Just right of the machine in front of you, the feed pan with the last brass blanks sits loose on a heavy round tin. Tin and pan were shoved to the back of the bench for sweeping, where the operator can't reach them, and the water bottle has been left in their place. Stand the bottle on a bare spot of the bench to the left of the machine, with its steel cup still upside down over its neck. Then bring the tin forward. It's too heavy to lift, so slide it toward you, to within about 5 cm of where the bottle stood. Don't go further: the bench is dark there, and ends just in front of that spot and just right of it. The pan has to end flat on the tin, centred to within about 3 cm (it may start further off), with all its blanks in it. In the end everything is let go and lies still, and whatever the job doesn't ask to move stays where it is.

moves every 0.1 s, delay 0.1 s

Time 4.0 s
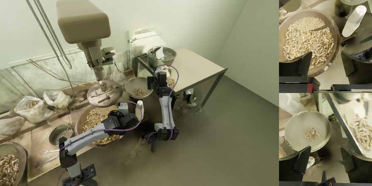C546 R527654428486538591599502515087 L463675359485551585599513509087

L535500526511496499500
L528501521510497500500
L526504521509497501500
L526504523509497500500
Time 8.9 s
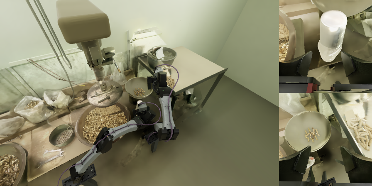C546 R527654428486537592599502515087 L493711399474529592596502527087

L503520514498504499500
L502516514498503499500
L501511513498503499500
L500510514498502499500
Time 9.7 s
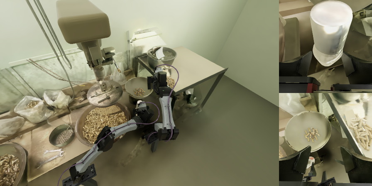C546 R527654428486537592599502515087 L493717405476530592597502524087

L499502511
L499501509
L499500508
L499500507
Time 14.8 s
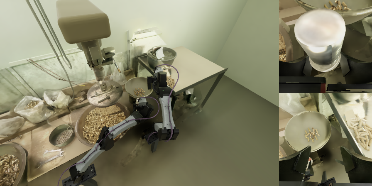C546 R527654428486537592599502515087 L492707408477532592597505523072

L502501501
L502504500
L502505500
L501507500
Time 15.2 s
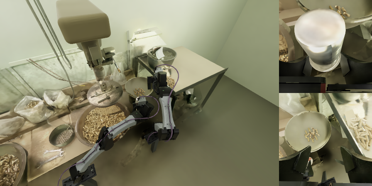C546 R527654428486537592599502515087 L492705409477531592597502524072

L501507500
L501507500
R500500500500500500460 L505495491499503501490
R500500500501500500460 L508485482498506502490
R500500500500499500460 L508480479498507502490
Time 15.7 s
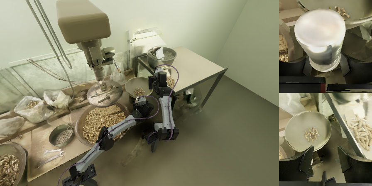C546 R527654428486537592599502515059 L493704408477531592597501524072

R500501501500500500460 L510471471498509502490
R500501501500500500460 L512464466498510502490
R500500500500499500479 L512464464498512502490
L509476471497510503490
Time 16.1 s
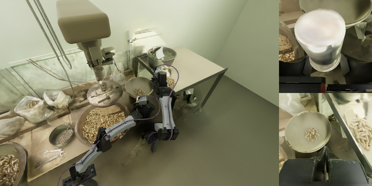C546 R527654428486537592599502515001 L495694402482529594598498519072

L505482471496510505490
L504485471496510506490
L502486467495511507490
L503490471495511507490
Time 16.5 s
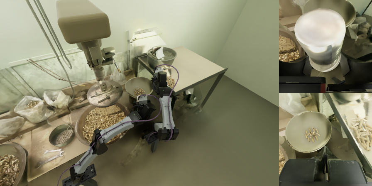C546 R526654427485537592599502515000 L497682394488528595599497513072

L502487469495511506490
L499485466495511505490
L495485463495510506490
L496492469495509506490
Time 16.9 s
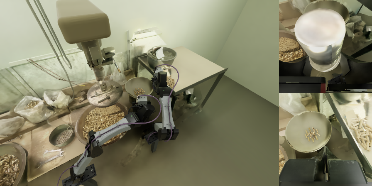C546 R526654427484537591599502516000 L496673386494528596600497507072

L493493469496508506490
L489497468496508507490
L484499464495507508490
L488501471495506507490
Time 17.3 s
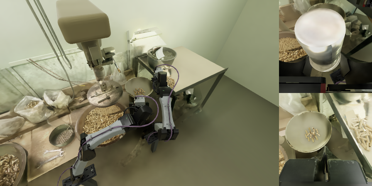C546 R526654427484537591599502516000 L493665376499528596600497502072

L484500471496505506490
L479503471496504505490
L473506468496503507490
L479507474496503506490
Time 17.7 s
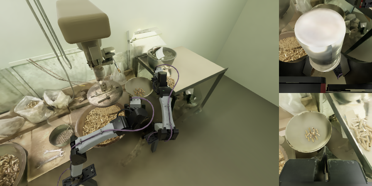C546 R526654427484537591599502516000 L487659367503529596600497498072

L477508475497502506490
L473511476497501506490
L468514474497500507490
L474515479497500508490
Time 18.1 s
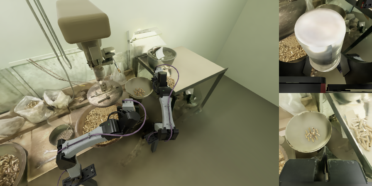C546 R526654427484537591599502516000 L478654359505529596600496496072

L473515480497500507490
L470517481497500507490
L465521479497500508490
L472522483497499509490
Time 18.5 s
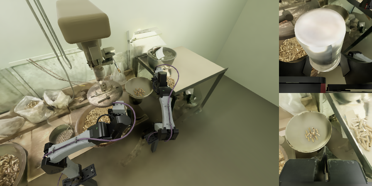C546 R526654427484537591599502516000 L467651353505529596600494496072

L471521486497499509490
L470522488497498509490
L466526486496499510490
L473527489496499511490
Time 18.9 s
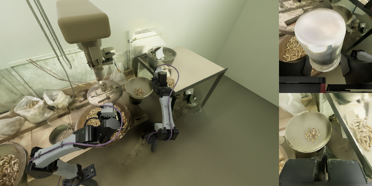C546 R526654427484537591599502516000 L456649348505528596600492497072

L472525491496498511490
L470526494496497511490
L466529495496497512490
L473530497496497513490
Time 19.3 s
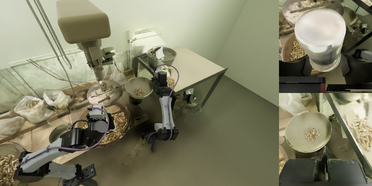C546 R526654427484537591599502516000 L444648344504528596600491498072

L470529500496496512490
L469528504495495513490
L465530505495495513490
L475529504494496514490
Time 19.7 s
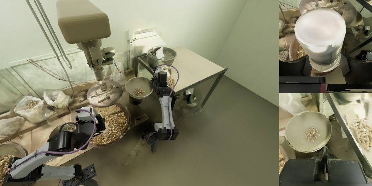C546 R526654427484537591599502516000 L430648342499527596599489504072

L477530505493497513490
L479530508493497513490
L475533511492496513490
L485531510492498512490
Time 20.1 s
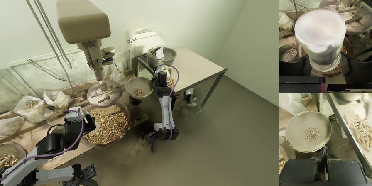C546 R526654427484537591599502516000 L415648342489526596599491513072

L488527512492499510490
L488527515492498509490
L484529518491497508490
L492527517491499508490
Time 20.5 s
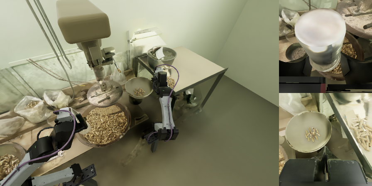C546 R526654427484537591599502516000 L402649342478526594597494525072

L493525519492500506490
L492524522492500505490
L486526526492499504490
L493524526492501504490
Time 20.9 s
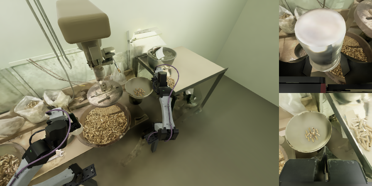C546 R526654427484537591599502516000 L389651341465527590593496537072

L494523528493503503490
L492522531495503502490
L486522534496501500490
L491519533496503501490
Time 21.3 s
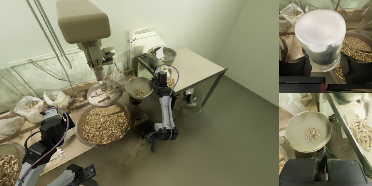C546 R526654427484537591599502516000 L378654341453529583587499549072

L490517535497505500490
L486516538498505499490
L479517541499504499490
L485516540498506500490
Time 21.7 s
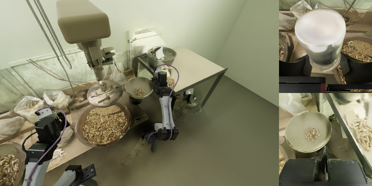C546 R526654427484537591599502516000 L367656340444531577581500559072

L484517543499508500490
L479517544500508499490
L471516544501506499490
L477514542501507500490
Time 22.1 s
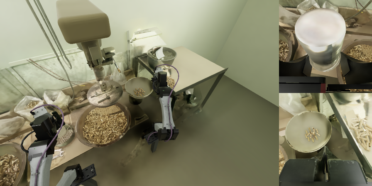C546 R526654427484537591599502516000 L357660341437533570575502566072

L476513542502508500490
L473513542503508500490
L465514542504507500490
L470514540503508501490
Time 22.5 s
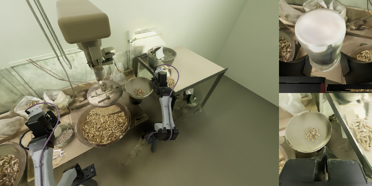C546 R526654427484537591599502516000 L347662343432535565570502572072

R494502507498498500500 L470515539503509502490
R488503515496495499500 L468514539504510502490
R484503521495493498500 L461515539505508502490
R485504519496493498500 L467513537504509502490
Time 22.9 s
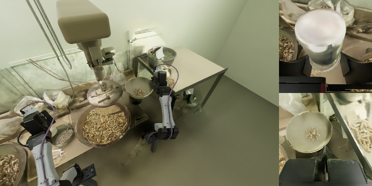C546 R525654429483539591598502518000 L336666345429536560565502576072

R482506520495491498500 L466516537504509503490
R478506522495489497500 L465517536505510503490
R471503525495486497500 L459519536505509503490
R475504520496488498500 L465517534505510503490
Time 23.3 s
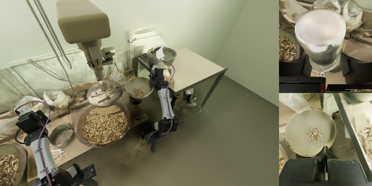C546 R520658438478547586597502524000 L325670346426537556561502579072

R474507519495488498500 L466519533505510503490
R472508518495488498500 L466519533505510504490
R467509522495486497500 L460522533506509504490
R473511517495488498500 L466521531505510504490
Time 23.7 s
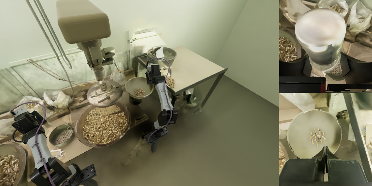C546 R513660445471552580594501534000 L314675348424538553557502582072

R473513516495488498500 L468524530505510504490
R470513516495488498500 L468526529505510504490
R465514519495486498500 L464529530506510505490
R471514515496488498500 L470527529505510505490
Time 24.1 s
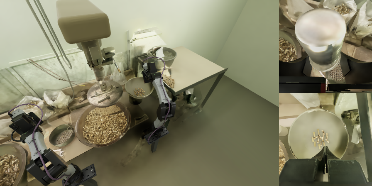C546 R506665451465558573590501543000 L304682349422538550554502584072

R471517514496488498500 L473531528505510504490
R468517515496487498500 L476533528504510504490
R462518518496486498500 L474536528505510504490
R461524519495486498500 L476540526505510504490
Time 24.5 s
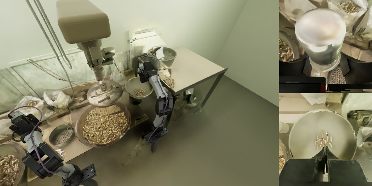C546 R498671456459563566586502551000 L296690351421539547552502585072

R461526518496486498500 L480543524504510503490
R462525517497487499500 L483541523504510503490
R463524517498487499500 L487538523505510504490
R465522515500488500500 L490535522505510505490
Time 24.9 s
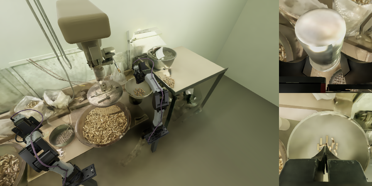C546 R488681461455570556580503560000 L290702352421541545550502586072

R468519514501489500500 L493531520506510505490
R472516512501490501500 L495528518505510505490
R477511509501492501500 L496521517505510505490
R480509508501493501500 L498520516505510504490
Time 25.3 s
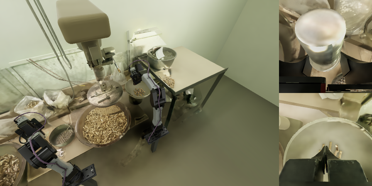C546 R482688464452572551575503566000 L288710353420540545550502586072

R481507507501494501500 L499519516505511504490
R481506507501494501500 L500521516505511504490
R481508506501494501500 L502524515504511503490
R482508505501494501500 L503525514503511503490
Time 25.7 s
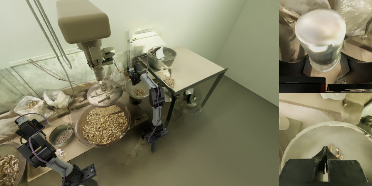C546 R479691466451572549573503568000 L287712353420538545550502587072

R483508504501494501500 L503524514503511502490
R483509504500494501500 L503522515504511503490
R484509504500494501500 L503519515504511503490
R486507503500495501500 L503517515504511503490
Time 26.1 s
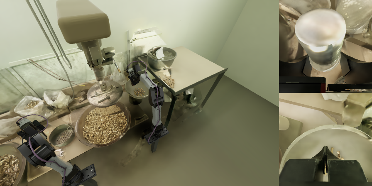C546 R477692467451572549572503569000 L287716353420539545550502587072

R487504502500496502500 L503515514504511503490
R488502502501496502500 L503514514504511503490
R488502502501496502500 L504514514504511503490
R489502501500496502500 L504515514503511502490
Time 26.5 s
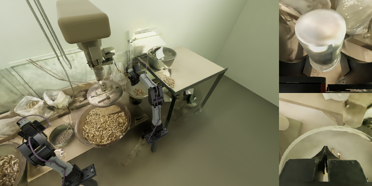C546 R477693467450572548571503570000 L287716353419538545550502587072

R490503501500497501500 L505516514503511502490
R494502501 L505513514503510501490
R497500501 L506510513502510501490
R499498501 L507510512502509499490
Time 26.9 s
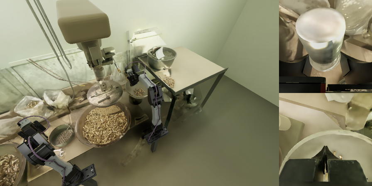C546 R474694467448572546569504572000 L286717354419534548552502586072

R500498501 L508510510501507498490
L508510509501506496490
L509510508500505496490
L508510507500505495490
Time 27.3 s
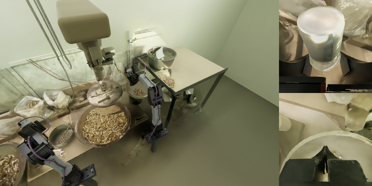C546 R474694468448571547569503572000 L285717355420531551554503584072

L508510505500503495490
L507510504500503495490
L507510504499503495490
L507510504499502496490
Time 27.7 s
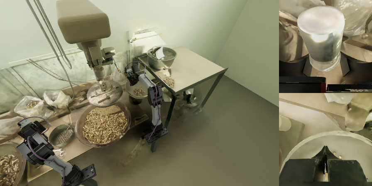C546 R474694468448571547569503572000 L285717355420531552555502583072

L507510504499502496490
L507510504499502496490
L507509504499502496490
L506509503499502496490
L506509503499502496490
L506509503499502496490
L506509503499502496490
L506509503499502496490
L504507502500502496516
L503506501500502496516
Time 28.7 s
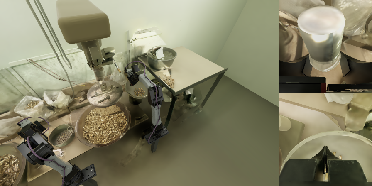C546 R474694468448571547569503572000 L285717355420531552555502583072

L501504500500501497514
L493500490498496500500
R494500504 L492500487497495501500
R488500508 L491500486496494501500
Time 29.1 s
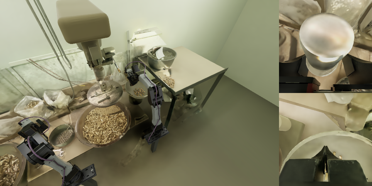C546 R474693468448571547569503572000 L287717359425531558560497580087

R482500511 L491500486496494501500
R481502509 L491500486496494501500
R480501510 L501499478496494501500
R474501513 L511497471496494501500
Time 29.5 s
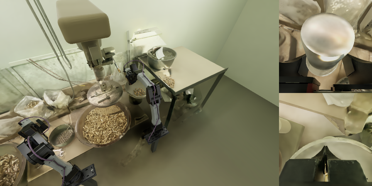C546 R471693471449573546569502572000 L287717359425531558560497580087

R469501514501500503500 L522491463496494501500
R466502514501499504500 L529487458495493500500
R467504512501498505500 L524486460495493501500
R465505511500498506500 L519480460494491501500
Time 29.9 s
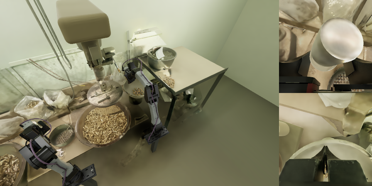C546 R468692474452574547571500571000 L296714355427531561562495578087

R465507510500498506500 L514479461493491502500
R464508510500497506500 L512480461493490502500
R466508508500497506500 L507487464492489501500
R470508506500497506500 L504494464491489500500
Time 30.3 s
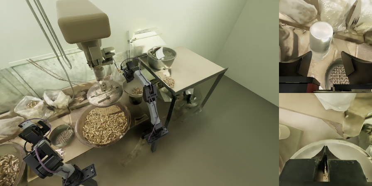C546 R465691477453574548571500571000 L303704351427528563564494577087

R473507504500497506500 L502499465491488500500
R474507503500498506500 L500498465491488501500
R474507503500498506500 L499497466492488502500
R474508503500497506500 L497497467492488502500
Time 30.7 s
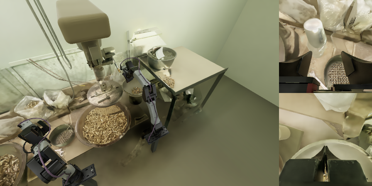C546 R464691477453574548571500571000 L307701349428529563564494576087

R474508503500497506500 L496499468492488502500
R474508503500497506500 L496499468492488502500
R474508503500497506500 L496498468492488502500
R474508503500497506500 L495498468492488502500
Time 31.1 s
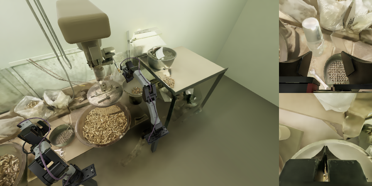C546 R464691477453574548571500571000 L309699348428530563564494576087

R474508504500497506500 L493499470492488502500
R474508503500497506500 L491501471492488503500
R474508504500497506500 L490501472492488503500
R474509503500497506500 L489499472493488504500
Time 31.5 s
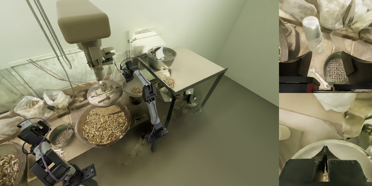C546 R464691477453574548571500571000 L310699347429531563564493576087

R474509503501497506500 L489499472493488504500
R474509503501497506500 L489499474493489504500
R474509504500497506500 L489502478494489503500
R474509504500497506500 L489505481494490502500
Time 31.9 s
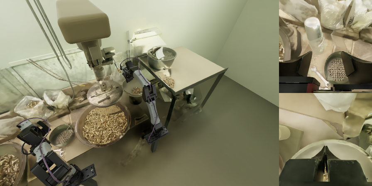C546 R464691477453574548571500571000 L310698345427531561563496577087

R474508503501497506500 L492505486496492501500
R474509503501497506500 L494503490497494501500
R474509504501497506500 L496501494499496501500
R474509503500497506500 L498499498
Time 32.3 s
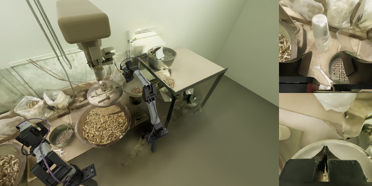C546 R464691477453574548571500571000 L309699341423533555558500581087

R474509503500497506500
R474509503501497506500 L499498501
R474509503501497506500 L500498502
R474509503500497506500 L500498502
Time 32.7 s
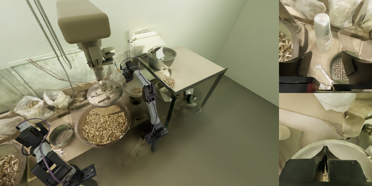C546 R464691477453574548571500571000 L308699340422533553557501582087

R474509504500497506500 L500498502
R474508503501497506500 L500498502
R474509503500497506500 L500498502
R474509504500497506500 L500498502
R474509504501497506500 L500498502
R474509503501497506500 L500498502
R474509503500497506500 L500498501
R474509503500497506500
R474509504501497506500
R474509503501497506500
R469509504500497506500
